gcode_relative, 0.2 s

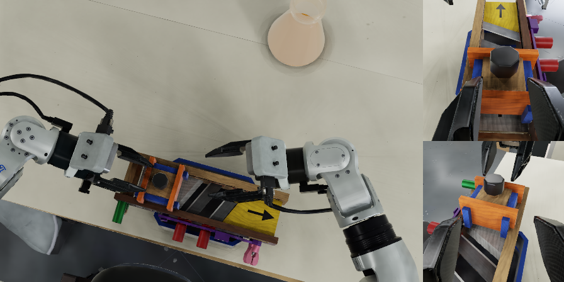R 248 -16 164, -26 93 -26, 96 27 0, 52. L 226 87 149, -6 -90 -43, -100 6 1, 32. Camera 102 -44 918, 25 6 -97, 22 -98 0

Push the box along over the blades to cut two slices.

T1 G91 G1 X0.0 Y0.0 Z0.0 A0.0 B0.0 C0.0 S52.4
T2 G91 G1 X5.2 Y16.3 Z-0.7 A0.8 B0.4 C0.3 S32.1
